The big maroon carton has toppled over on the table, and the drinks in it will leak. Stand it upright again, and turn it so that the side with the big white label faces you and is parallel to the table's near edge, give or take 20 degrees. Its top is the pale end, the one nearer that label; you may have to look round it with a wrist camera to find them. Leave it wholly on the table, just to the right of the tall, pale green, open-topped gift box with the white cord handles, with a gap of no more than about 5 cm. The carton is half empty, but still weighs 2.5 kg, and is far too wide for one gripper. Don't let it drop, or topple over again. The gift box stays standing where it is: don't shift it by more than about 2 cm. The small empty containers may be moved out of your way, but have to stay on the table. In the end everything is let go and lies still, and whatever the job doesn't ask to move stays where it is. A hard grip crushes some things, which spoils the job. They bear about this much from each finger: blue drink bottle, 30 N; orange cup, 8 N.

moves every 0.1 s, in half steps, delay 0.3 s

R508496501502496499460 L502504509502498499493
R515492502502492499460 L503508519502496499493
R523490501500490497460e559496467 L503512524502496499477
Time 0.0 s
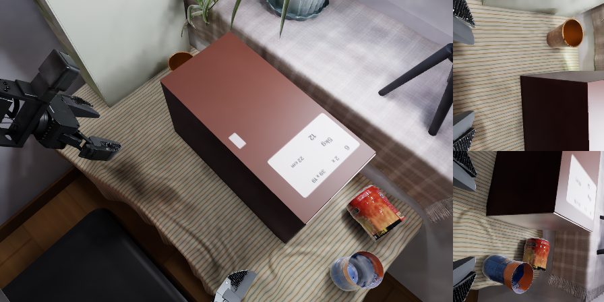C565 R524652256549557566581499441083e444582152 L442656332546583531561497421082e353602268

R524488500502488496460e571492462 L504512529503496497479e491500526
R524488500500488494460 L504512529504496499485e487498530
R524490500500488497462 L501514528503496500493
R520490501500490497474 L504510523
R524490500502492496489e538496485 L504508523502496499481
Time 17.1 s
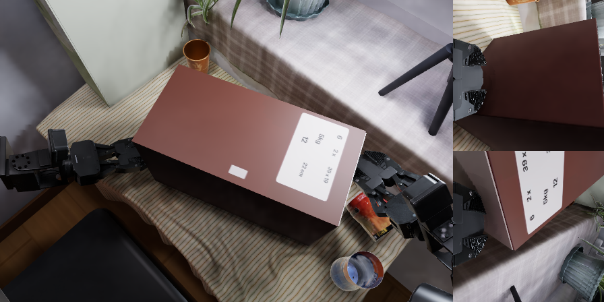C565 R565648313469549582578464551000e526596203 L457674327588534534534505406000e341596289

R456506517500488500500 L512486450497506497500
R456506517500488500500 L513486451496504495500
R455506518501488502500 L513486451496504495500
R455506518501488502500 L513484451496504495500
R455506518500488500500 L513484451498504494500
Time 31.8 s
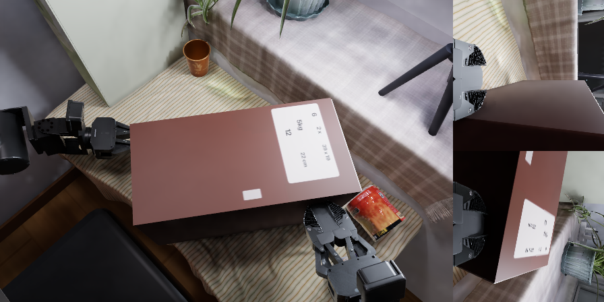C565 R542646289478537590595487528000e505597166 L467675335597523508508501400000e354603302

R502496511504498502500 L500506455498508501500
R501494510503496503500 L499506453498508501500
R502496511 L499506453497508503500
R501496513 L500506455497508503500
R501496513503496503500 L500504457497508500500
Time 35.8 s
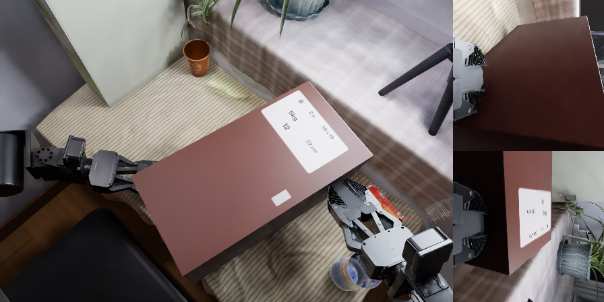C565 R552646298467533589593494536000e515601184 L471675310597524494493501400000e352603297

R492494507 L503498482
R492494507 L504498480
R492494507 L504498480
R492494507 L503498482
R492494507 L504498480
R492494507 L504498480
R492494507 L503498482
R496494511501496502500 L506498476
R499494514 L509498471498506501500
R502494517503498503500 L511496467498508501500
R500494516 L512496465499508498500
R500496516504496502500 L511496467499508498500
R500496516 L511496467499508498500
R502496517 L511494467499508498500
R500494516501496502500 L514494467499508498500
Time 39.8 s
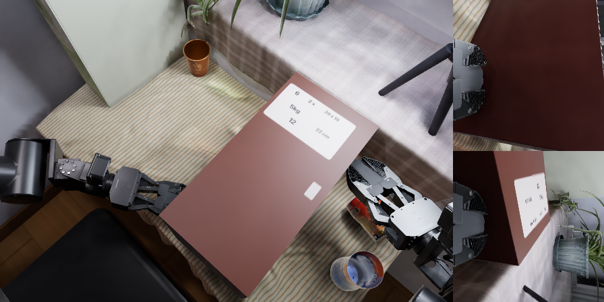C565 R563646309457528586590500544000e525597209 L482675296595525481481500402000e358606296

R503502492498498504500e508492515 L489496512
R495506491497496508500 L491492511
R492508491495496510500 L491490511
R493506492497496508500 L491492508
R493506492497496505500 L494490505
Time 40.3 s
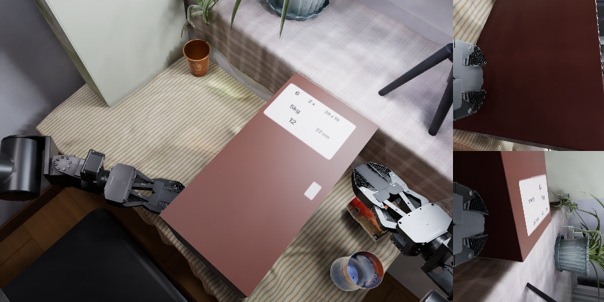C565 R564647306455528585589503546000e526596211 L479675298595525481480500402000e356605297

R495506494497498505500 L498488504
R495506494497498505500 L498488504
R495506494497498505500 L498488504
R496504495497498505500 L498490504
R495504494498498504500 L500490506
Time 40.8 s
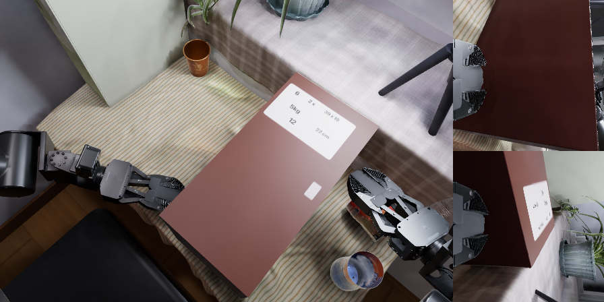C565 R562649304451528583587510548000e527595213 L478673299595525481480500402000e354604298

R496502498 L500492506
R496502498498498504500 L500492503
R495504497497496505500 L500490503
R496504495 L500490503
R495504494498498504500 L500490503
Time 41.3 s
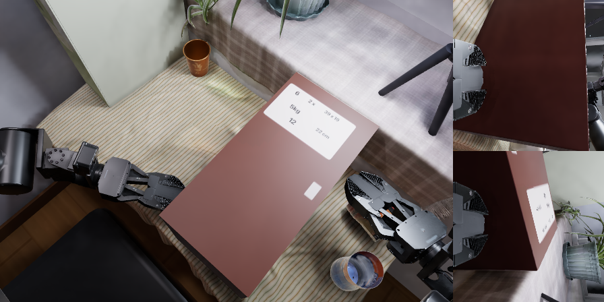C565 R561651303449528581586514549000e527595214 L477671299595525481480500402000e353603299

R493506492497498505500 L500490503
R496506495497498505500 L500488503
R496502495 L501490504
L500494503
Re505494503 L500496503
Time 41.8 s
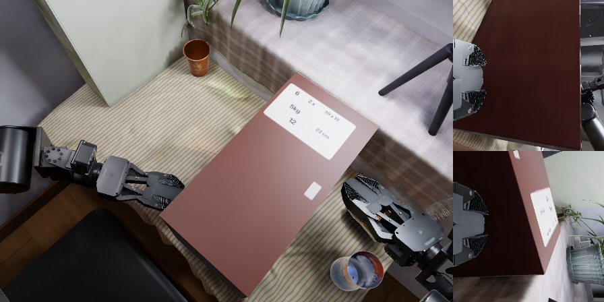C565 R560652301446528579584519551000e528594215 L477669299595525481480500402000e352602299

Re505494506
Re504494507 L501498504
Re504494510 L500498503
Re504496510
Re502496509
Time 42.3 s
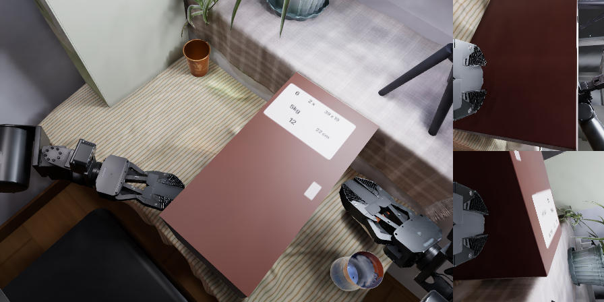C565 R559652301446528579584520551000e528594216 L477668299595525481480500402000e351602299

Re502496509
Re502496509
Re502496509
Re502496509
Re502496509
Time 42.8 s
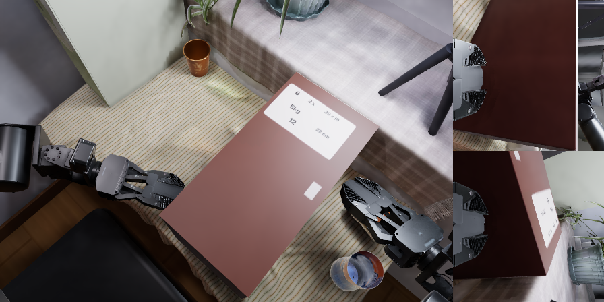C565 R560652301446528579584519551000e528594216 L477668299595525481480500402000e352602299

Re502496509 L508504512e508506503
Re502496509 L530508537494500500500e532518512
Re502496509 L560508572489502496500e565532526
Re502496509 L590496602488504492500e595538539
Re502496509 L610474619487504488500e616534550
Re502496509 L621444623484504482500e627524557
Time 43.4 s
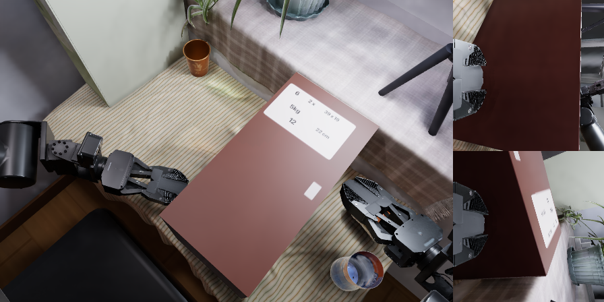C565 R560652301446528579584520551000e528594216 L483670306595523478479495402000e359604303

Re502496509 L620422613483506480500e628510558
Re502496509 L607412595486508481500e617498552
Re502496509 L585416572490506482500e595490542
Re502496509 L552442547494504487500e559490528
Re502496509 L521476518498502494500e527494513
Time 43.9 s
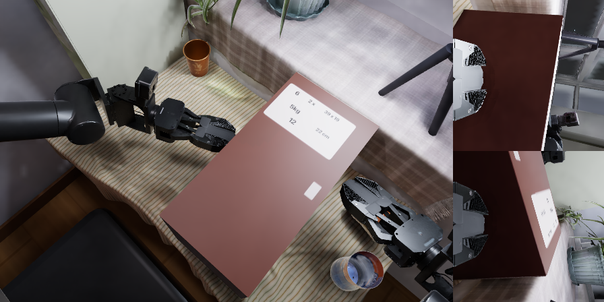C565 R560652301446528579584519551000e528594216 L512655335595504470471483406000e385610314

Re502496509 L506498500
Re502496509 L502502496
Re502496509
Re502496509
R494502502e495506488 L506500492
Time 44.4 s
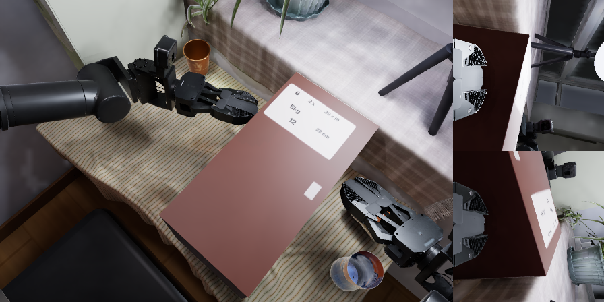C565 R560652301446528579584519551000e528594215 L516649339595500469469483406000e395608318

R488502508498502501500e489514472 L515500487
R485502508 L518500484
R483500507 L515498484
R484500512 L512496484
R482500510 L513494478
R482496513 L516488476
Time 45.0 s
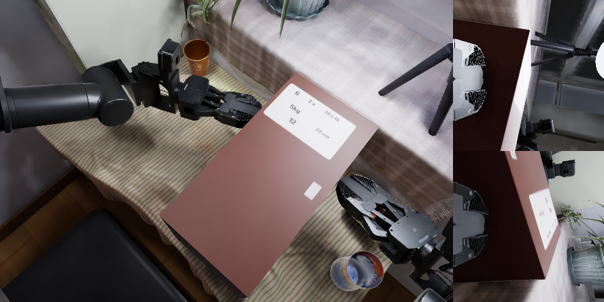C565 R557652303446528580584520550000e527596212 L519650337595500469470482406000e395609317

R482492516 L517484474
R482484513 L513474473
R480478510504496499500 L512466471500506494500
R477470507507496499500 L508460467502506490500
R474464504510496499500 L504454465502506487500
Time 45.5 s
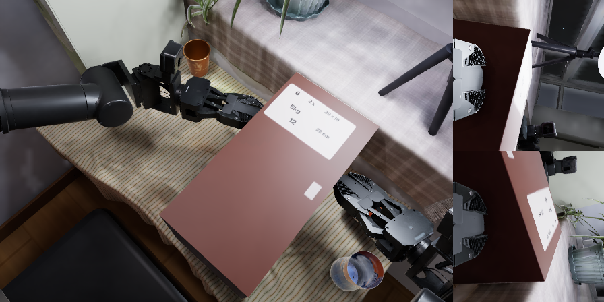C565 R557652303448530580586521548000e525597207 L519649337596502472472482406000e393609317

R471462504510494499500 L502452463501506486500
R473462502510494499500 L502452463501506486500
R473464502508494501500 L504456465501506489500
R473466502508494501500 L502458466501506489500
R475474508508494501500 L506466471501506489500
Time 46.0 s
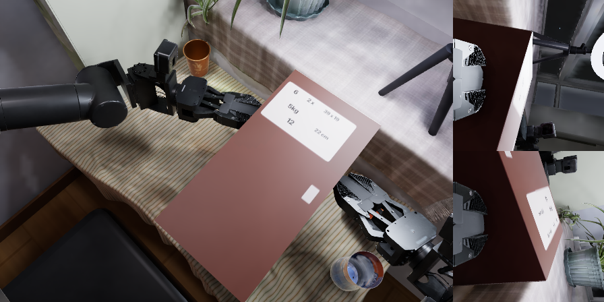C565 R555647301448529581586517549000e524598201 L517645334596498471471484405000e390609316

R479482513507496502500 L509472474501506492500
R482484513504496502500 L510476475500504494500e503498503
R482486513504496502500 L511476477500504494500
R482484513507496502500 L512476474500506494500
R482486513507496502500 L513476475500506494500
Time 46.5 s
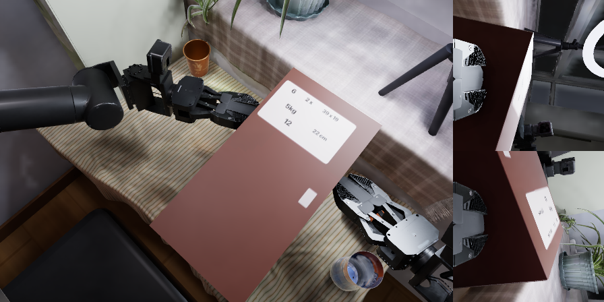C565 R554645300448528581586517549000e524598197 L516642333596496472472485405000e387609316

R482486513507496502500 L511476477500506494500
R482486513504496502500 L511476477499506493500
R482486513504496502500 L511476477499506493500
R482484513507494502500 L513476475500506494500
R482486513507494502500 L513476475500506494500
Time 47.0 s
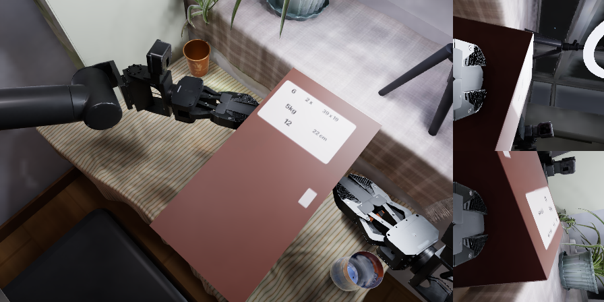C565 R554645300448528581586516549000e523598197 L516642333596496472471485405000e387609316

R482486513504496502500 L513476475502506493500
R482486513504496502500 L511476477502506493500
R482486513506496500500 L511476477499506493500
R482486513506496500500 L511476477499506493500
R482486513507496502500 L513476475500506494500
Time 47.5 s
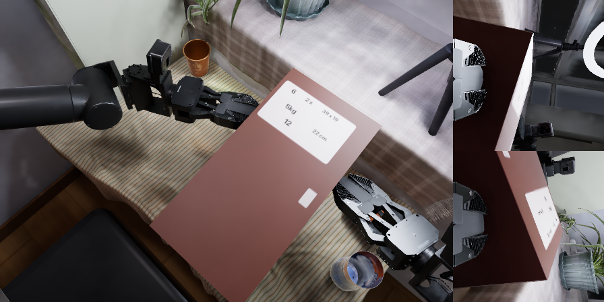C565 R554645300448528581586516549000e523598197 L516642333596496472471485405000e387609316

R482484513505494503500 L513476475500506494500
R482484513505494503500 L513476475502506493500
R482486513504496502500 L511476477502506493500
R483486515506496500500 L511476477499506493500
R482486513506496500500 L511476477499506493500
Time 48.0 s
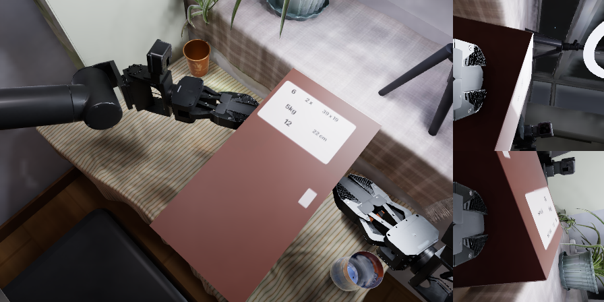C565 R554645300448528581585517549000e523598197 L516642333596496471471485405000e387609316

R482486513506496500500 L513476475500506494500
R482486513505496503500 L513476475500506494500
R482484513505494503500 L513476475500506494500
R482484513504494502500 L513476475501506492500
R483486515506496500500 L511476477501506492500
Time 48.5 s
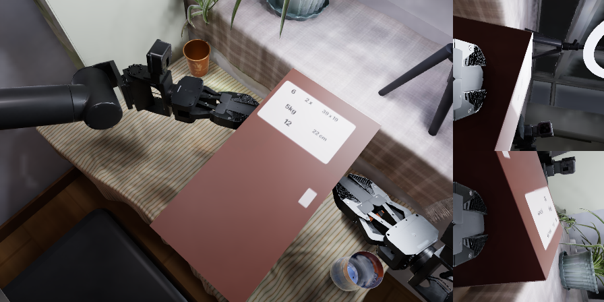C565 R554645300448528581586516549000e523598197 L516642333596496471471485405000e387609316

R483486515506496500500 L511476477500504494500
R482486513507496502500 L511476477500506494500
R482484513507496502500 L511476477500506494500
R482484513505496503500 L511476477500506494500
R482486513504496502500 L511476477500506494500
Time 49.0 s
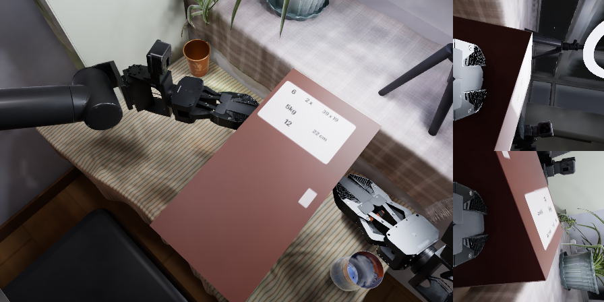C565 R554645300448528581585516549000e524598197 L516642333596496472471485405000e387609316

R482486513504496502500 L511476477499506493500
R482484513506496500500 L511476477501506492500
R482486513507496502500 L511476477502506493500
R482486513507494502500 L513476475500504494500
R482486513504494502500 L513476475500504494500
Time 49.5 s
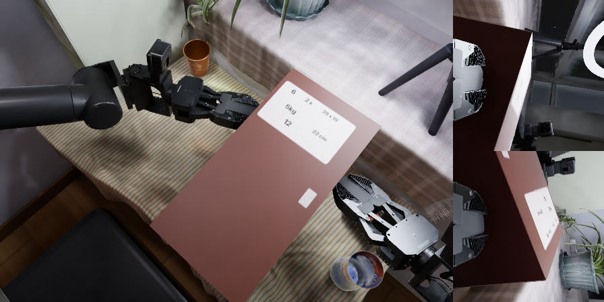C565 R554645300448528581586516549000e524598197 L516642333596496471471485406000e387609317

R482484513504496502500 L511476477500506494500
R481484514506496500500 L511476477500506494500
R481486514507496502500 L511476477499506493500
R482484513507494502500 L511476477499506493500
R482484513505494503500 L511476477502506493500
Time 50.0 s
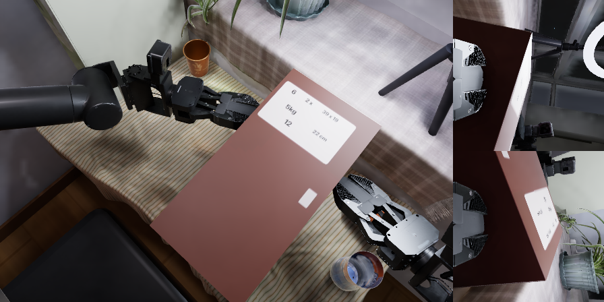C565 R554645300448528581586516549000e524598197 L516642333596497472471485405000e387609316

R482486513504496502500 L513476475502506493500
R483486515504496502500 L511476477500506494500
R482486513506496500500 L511476477499506493500
R482486513506496500500 L513476475499506493500
R482486513507496502500 L513476475500506494500
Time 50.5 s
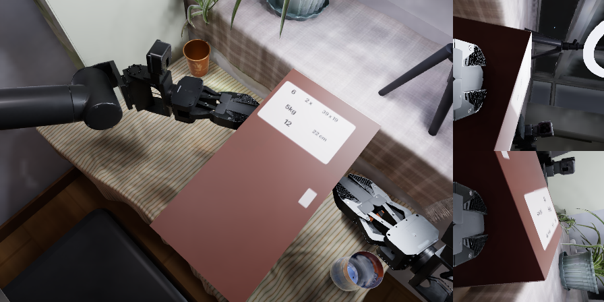C565 R554645300448528581586516549000e524598197 L516642333596496471471485405000e387609316

R482484513505494503500 L513476475500506494500
R482484513504494502500 L513474475502506493500
R482486513506496500500 L511474477502506493500
R482486513506496500500 L511476477499506493500
R482486513505496503500 L511476477499506493500
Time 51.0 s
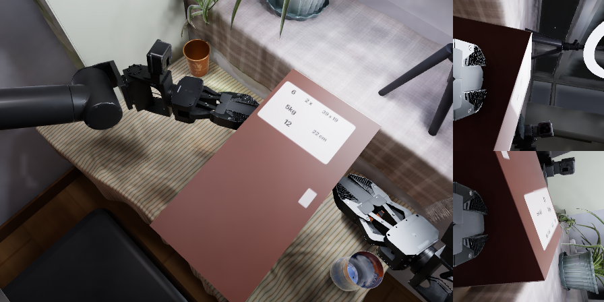C565 R554645300448528581585517549000e523598197 L516642333596497471471485405000e387609316

R482486513505496503500 L513476475502506493500
R482486513504496502500 L513476475502506493500
R482486513504496502500 L513476475500504494500
R482484513506496500500 L513476475499504493500
R482484513507494502500 L511474477499506493500
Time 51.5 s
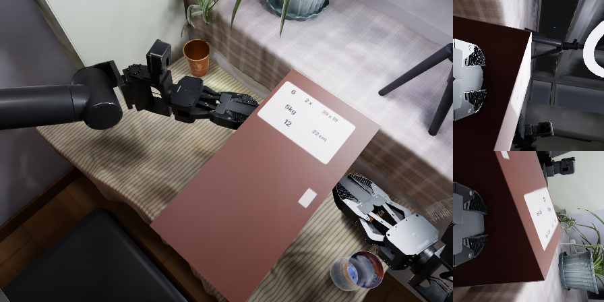C565 R554645300448528581586517549000e523598197 L516642333596496471471485405000e387609316

R482484513507494502500 L511474477499506493500
R483486515504496502500 L513476475500506494500
R483486515504496502500 L513476475500506494500
R482486513506496500500 L511476477502506493500
R482484513506496500500 L511474477502506493500
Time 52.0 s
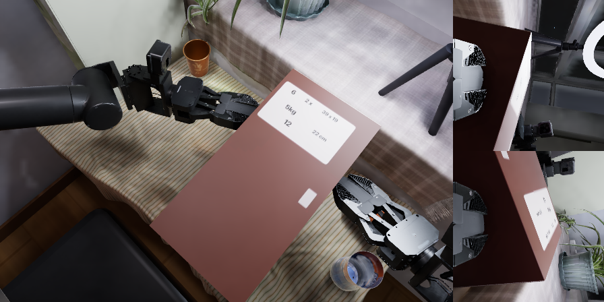C565 R554645300448528581585517549000e523598197 L516642333596496472471485405000e387609316

R482484513507496502500 L511474477499506493500
R482484513507494502500 L513476475499506493500
R482486513507494502500 L513476475500506494500
R483486515504496502500 L511476477500506494500
R483486515504496502500 L511476477502506493500
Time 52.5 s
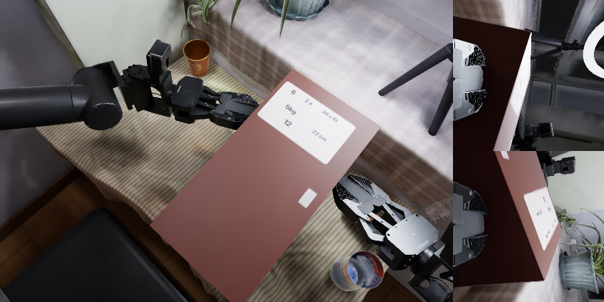C565 R554645300448528581586516549000e523598197 L516642333596496471471485405000e387609316

R482484513506496500500 L511474477502506493500
R482484513506496500500 L513476475499506493500
R479482513504496502500 L512472474500506494500
R478478511504496502500 L512468471499506496500
R474470507507494502500 L506460468501506492500
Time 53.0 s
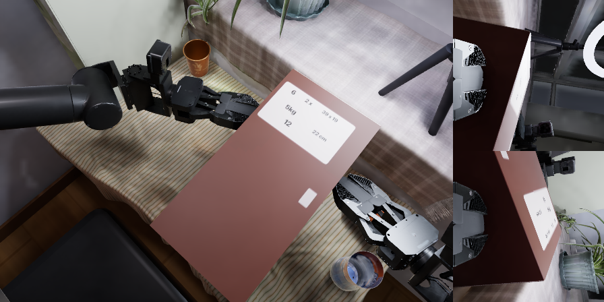C565 R554645300448528581586516549000e523598197 L516642333596496471471485405000e386609316

R471464504510494502500 L504456465501506489500
R470462502511494501500 L502452463502506487500
R469460504510494499500 L501452462501504486500
R469458504510494499500 L500450463501504486500
R469458504510494499500 L500450463501506486500
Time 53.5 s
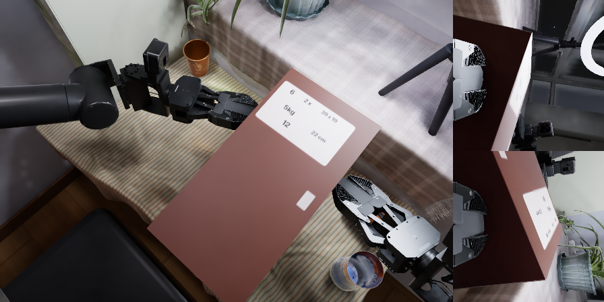C565 R552642298448528581586515549000e523597193 L515639331596495471471486405000e384608316

R469456504511494501500 L501448465501506486500
R470456505511494501500 L501448465501506486500
R471454504511494501500 L501446467502504485500
R471452504513494499500 L501446467502504485500
R470454502513494499500 L499446466501506486500
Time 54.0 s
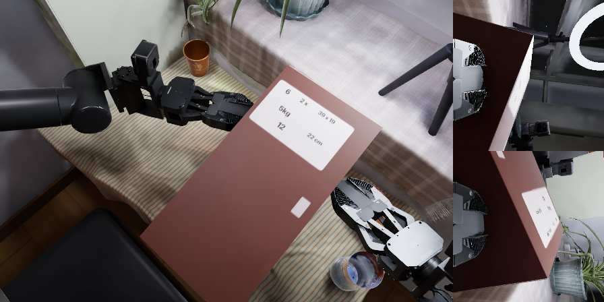C565 R549636295448527581585512551000e522596186 L512634328595490471470489405000e380608315

R470456502513492499500 L499448466501506486500
R470454502513492499500 L498448467502504485500
R470454502510494499500 L498448467502504485500
R471458504510494499500 L499452469501504486500
R473460505511494501500 L501454470501504486500
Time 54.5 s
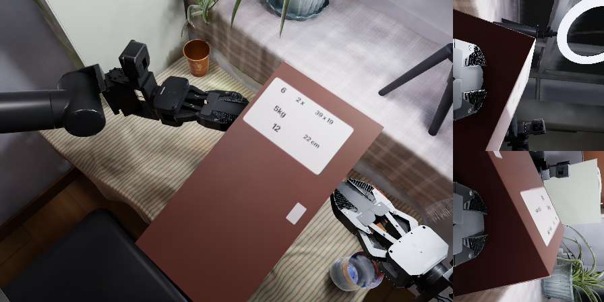C565 R547631292447525581585509552000e521595182 L510628325595485471470491405000e377608314

R473460505513494499500 L501454470501504486500
R473458502513494499500 L501452470502504487500
R473458502511494501500 L501452470502504487500
R471460504510494499500 L499454472502504485500
R471462504511494498500 L499456472502504485500
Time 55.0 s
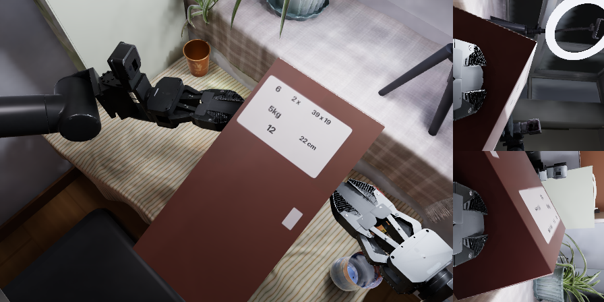C565 R546626290447523582585505553000e520594178 L508623323594480472470493405000e375609312

R472462501513494499500 L501458470502504487500
R474462504511494501500 L502460472502504487500
R477462507511494501500 L502460475502504487500
R480464510510494499500 L507462478502504490500
R482468513510494499500 L510464481502504493500
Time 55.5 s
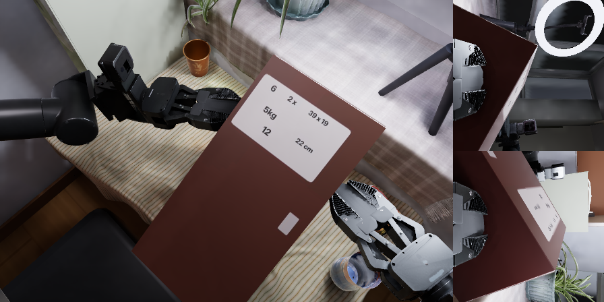C565 R544622289447521582584502554000e519593175 L506619322593475472471497404000e374609311

R483466515510494499500 L511462482503504492500
R483466515510494499500 L510462484503504492500
R483468515510494499500 L510464484503504492500
R483468517510492499500 L512464484505504493500
R483468517511492501500 L514464485505504493500
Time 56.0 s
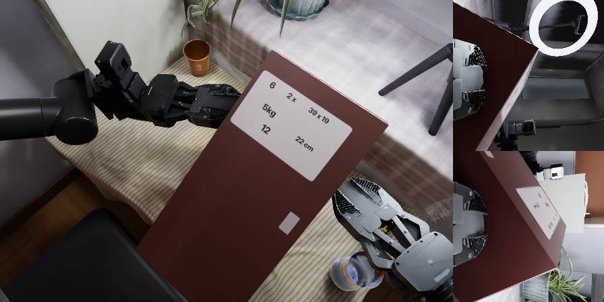C565 R545619289447521582584499554000e519593175 L507617322593474473471498404000e374609311

R483468517511494501500 L512464487503506492500
R483472517508494501500 L512466487502506493500
R485472519508494501500 L514466488502504493500
R485472519508494501500 L514466488505504493500
R485474519508494501500 L514468488505504493500
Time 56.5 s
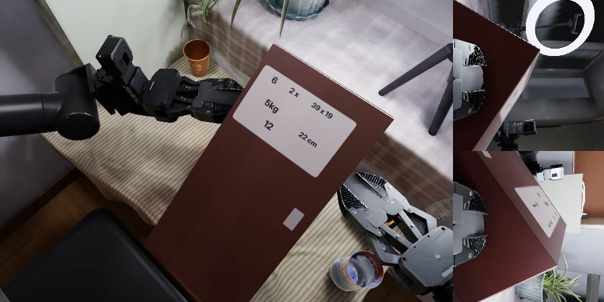C565 R546616291447519583584497555000e520593177 L508614324592473472471500404000e375608313

R485474519508492501500 L514468488502504493500
R483474517508492501500 L515468490502504493500
R483474517508494501500 L515468490502504493500
R485474519510494499500 L515466490503504492500
R485474519510494499500 L514468488503504492500
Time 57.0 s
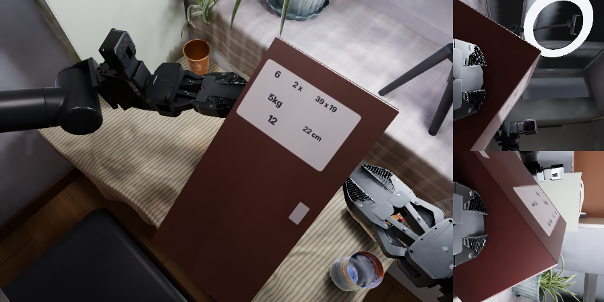C565 R548615293447519582583495555000e522593179 L510613325592474472471501404000e376608314

R483474517508494501500 L512468487503504492500
R482474516508492501500 L512466487502504493500
R482474516508492501500 L514466485502504493500
R483474517510494499500 L512466484503504492500
R483474517510494499500 L511464485503504492500
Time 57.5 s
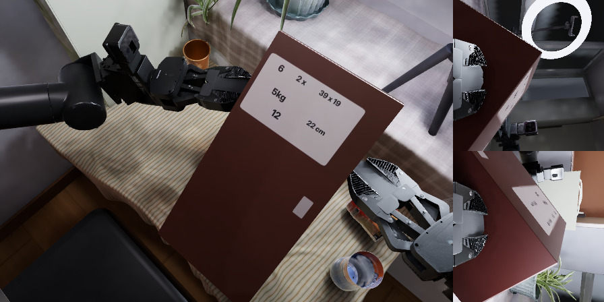C565 R549613295447518583583494555000e523594181 L511612327592474472472503404000e377608315

R482476516510494499500 L511466485503504492500
R481476514510494499500 L511468485503504492500
R478476511508492501500 L508468482503504492500
R477476507508492501500 L506466479503504492500
R476474505510494499500 L503466476503504492500
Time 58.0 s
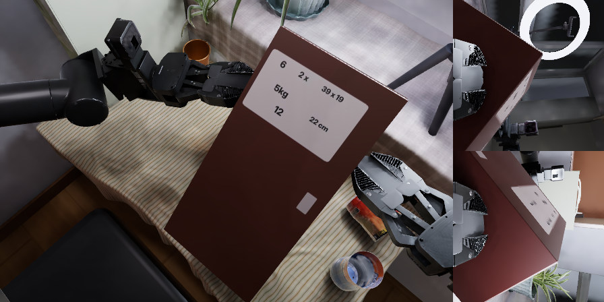C565 R551612296447517583583491555000e523594183 L512610328592474472472504404000e378608315

R474474504510494499500 L500466473505504493500
R472476501510494499500 L498470470505502493500
R470476499511494498500 L498470470503504492500
R470478499510494499500 L495474470503504492500
R470480499508494501500 L496476471503504492500
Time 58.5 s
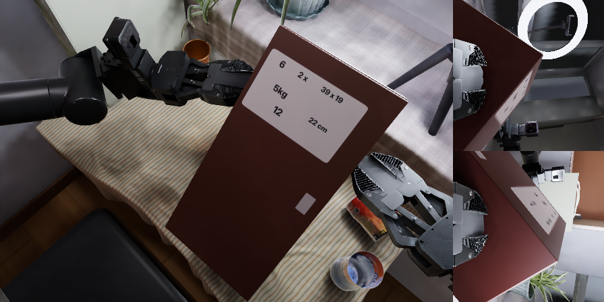C565 R550611295446516583582489556000e523594182 L512609328593474473473507404000e377608315

R472482498508494501500 L496478471502504493500
R473484500508494501500 L498478470503504495500
R473486500507494499500 L498480473503504495500
R473486500506494500500 L498482473502506493500
R473488500506494500500 L498484473503506495500
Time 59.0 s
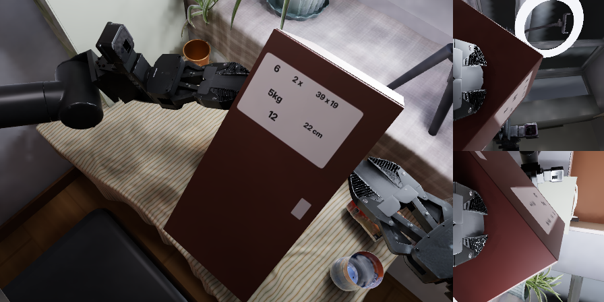C565 R548610293446514583582486555000e521594180 L510608326592473473474508404000e375608314

R473490500506494500500 L498486473502504496500
R472490498506494500500 L498488473
R472492498506494500500 L496490474502504496500
R473492500506494500500 L497490476502504496500
R473494500503494500500 L497492476
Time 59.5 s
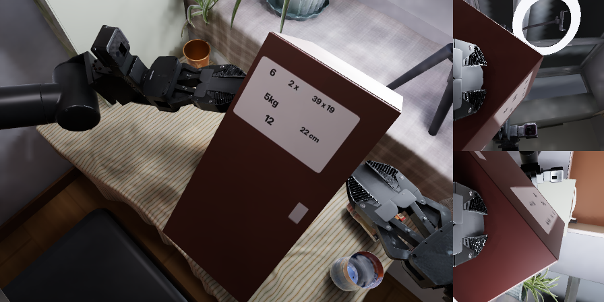C565 R547610292446513583582484556000e520594179 L508608324592472472474509404000e374608314

R472496498503494500500 L496494474
R475496498503494500500 L499494477
R477496501504494502500 L501494480
R477496504503494500500 L501494480
R477498504501494502500 L501494480
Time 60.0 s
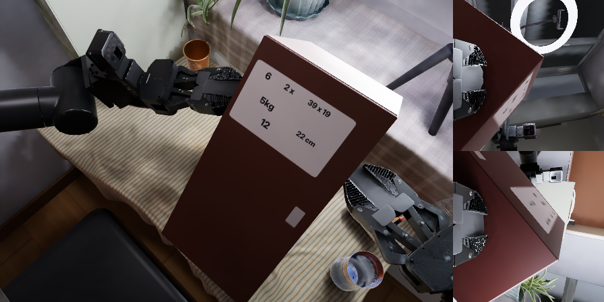C565 R546609290446513583581483556000e519594178 L507607323592471472474510404000e373608313

R478498506501494502500 L503494482
R480498504501494502500 L503494482
R479498503501494502500 L503494482
R477498504501494502500 L503494482
R477498504501494502500 L503494482
R479498503 L503494482
R479498503 L503494482
R477498504 L503494482
R477498504 L503494482
R479498503 L503494482
R481496506497496505500 L504494480498506501500
R483494507492498509500 L507492481494508502500
R484490509495496507500 L507486481497506500500
R481484509501494502500 L506480479
R482480510503494500500 L507476481500506497500
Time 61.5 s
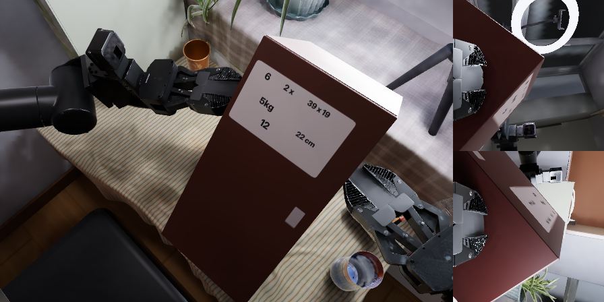C565 R546610291446514583582488556000e520594177 L508608323592472472473507404000e373607314

R485478513504494502500 L508472482502506496500
R488476516506494500500 L511472485502504493500
R489476518507494499500 L512470487502504493500
R489478521508496501500 L515470490502504493500
R489478521507496502500 L515470490502504493500
